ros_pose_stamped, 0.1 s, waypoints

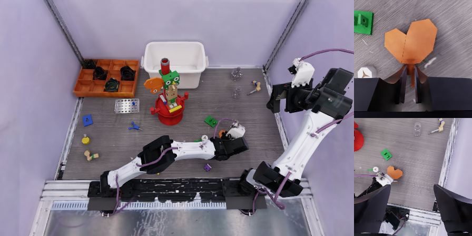R 241 -381 357, 73 15 -66, 20 -98 0, 86. L 209 -235 30, 65 -33 -68, -53 -84 -11, 14. Camera -171 7 968, 49 -1 -87, -1 -100 0
right_pose: {position: {x: 0.2410, y: -0.3812, z: 0.3573}, orientation: {x: -0.907, y: -0.094, z: -0.408, w: 0.041}}
right_gripper: {position: 0.0860}
left_pose: {position: {x: 0.2086, y: -0.2352, z: 0.0301}, orientation: {x: 0.874, y: -0.278, z: 0.394, w: 0.062}}
left_gripper: {position: 0.0138}

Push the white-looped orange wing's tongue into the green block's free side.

right_pose: {position: {x: 0.2409, y: -0.3811, z: 0.3580}, orientation: {x: -0.908, y: -0.095, z: -0.406, w: 0.041}}
right_gripper: {position: 0.0862}
left_pose: {position: {x: 0.2105, y: -0.2452, z: 0.0681}, orientation: {x: 0.869, y: -0.266, z: 0.409, w: 0.088}}
left_gripper: {position: 0.0000}
